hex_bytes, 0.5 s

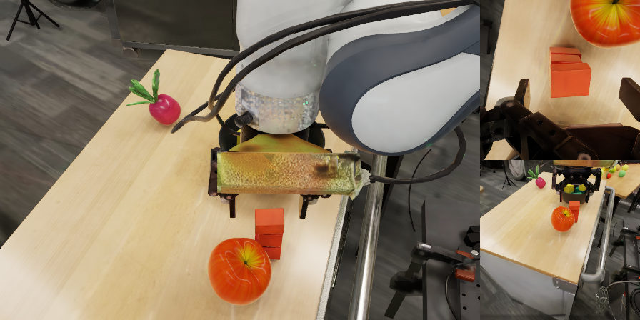R 36 468 385, -1 100 0, -100 -1 1, 86. Camera 549, 0 69 72, 100 0 0

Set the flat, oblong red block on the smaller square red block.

8396B24B6800800800000
